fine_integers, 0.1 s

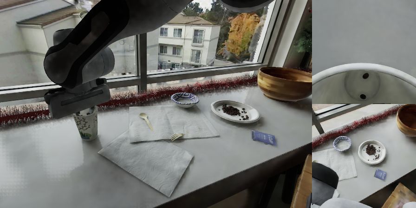R 698 247 90, -2 0 -100, 4 -100 0, 16. Camera 169 423 405, 62 -63 -46, -70 -71 2
69838,24679,8980,31387,553,-332,1647

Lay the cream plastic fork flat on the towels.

70028,24747,10325,31431,538,-151,1795
